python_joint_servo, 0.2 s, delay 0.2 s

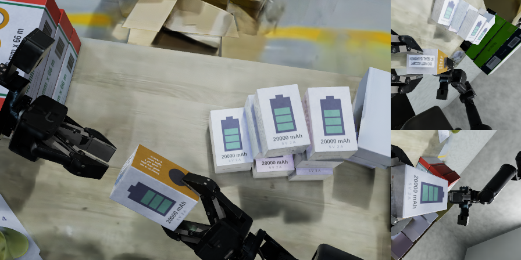R joints 0 -42 62 -108 27 -18 -18, 259 55 211, 49 87 8, 62 -41 67, 73. L joints -3 59 -16 -116 51 51 -70, 284 166 263, -25 -91 -33, -75 -4 66, 38. Camera 156 5 899, 29 5 -95, 17 -99 0
right.servo_j([-0.001, -0.729, 1.076, -1.881, 0.469, -0.308, -0.322])
right.gripper.move(0.073)
left.servo_j([-0.052, 1.024, -0.273, -2.022, 0.889, 0.888, -1.230])
left.gripper.move(0.038)

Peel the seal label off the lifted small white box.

right.servo_j([0.000, -0.727, 1.074, -1.888, 0.470, -0.309, -0.326])
right.gripper.move(0.056)
left.servo_j([-0.049, 1.033, -0.274, -2.022, 0.900, 0.885, -1.217])
left.gripper.move(0.037)
